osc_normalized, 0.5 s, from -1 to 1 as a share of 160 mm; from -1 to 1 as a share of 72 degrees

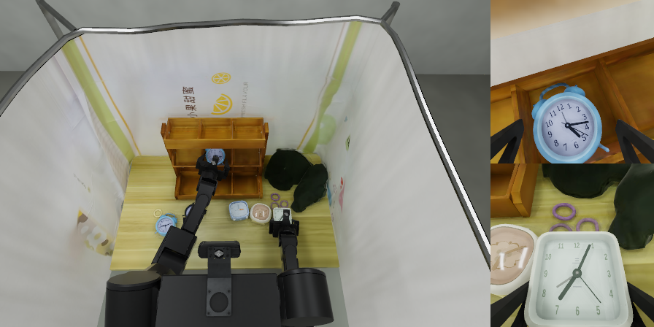R 398 -251 52, 77 -2 -64, -3 -100 0, 83. L 612 51 255, 97 -17 -17, -21 -95 -22, 93. Camera -85 -39 1355, 52 -3 -85, -2 -100 3

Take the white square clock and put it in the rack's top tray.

[0.107, 0.330, 0.364, -0.046, -0.042, 0.308, 0.16, -0.385, -0.051, -0.022, 0.132, 0.092, -0.274, -1.00]
